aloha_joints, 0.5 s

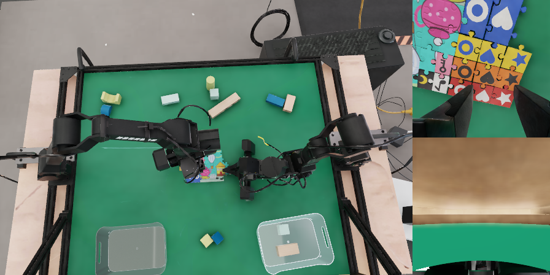R joints 11 116 21 68 15 8, -25 -73 10, 10 90 -43, -99 12 0, 0. L joints 3 124 92 -58 0 77, 23 54 28, 0 0 -100, -27 96 0, 35. Camera -204 -12 971, 29 0 -96, -5 -100 -1
[0.061, 2.170, 1.609, -1.019, -0.004, 1.352, 0.43, 0.195, 2.028, 0.371, 1.191, 0.266, 0.138, 0.00]

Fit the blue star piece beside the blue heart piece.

[0.305, 2.117, 1.518, -0.978, -0.008, 1.113, 0.44, 0.194, 2.032, 0.366, 1.177, 0.264, 0.136, 0.00]
